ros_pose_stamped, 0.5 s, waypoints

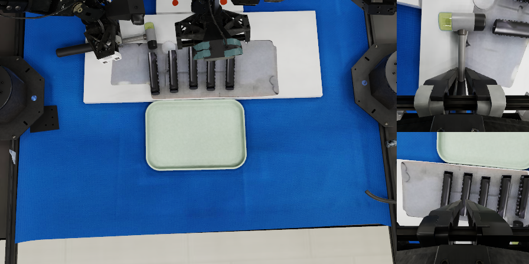R 58 -34 97, -34 -4 -94, -8 100 -1, 6. L 131 190 32, 2 -25 -97, -98 -17 2, 9. Camera -268 10 925, 19 -1 -98, -4 -100 0
right_pose: {position: {x: 0.0581, y: -0.0341, z: 0.0966}, orientation: {x: 0.037, y: -0.984, z: 0.013, w: 0.174}}
right_gripper: {position: 0.0059}
left_pose: {position: {x: 0.1315, y: 0.1899, z: 0.0323}, orientation: {x: 0.761, y: -0.637, z: 0.087, w: 0.089}}
left_gripper: {position: 0.0092}

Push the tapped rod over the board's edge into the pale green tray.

right_pose: {position: {x: 0.0607, y: -0.0254, z: 0.1015}, orientation: {x: 0.038, y: -0.984, z: 0.001, w: 0.175}}
right_gripper: {position: 0.0017}
left_pose: {position: {x: 0.1260, y: 0.1857, z: 0.0360}, orientation: {x: 0.710, y: -0.693, z: 0.095, w: 0.086}}
left_gripper: {position: 0.0000}
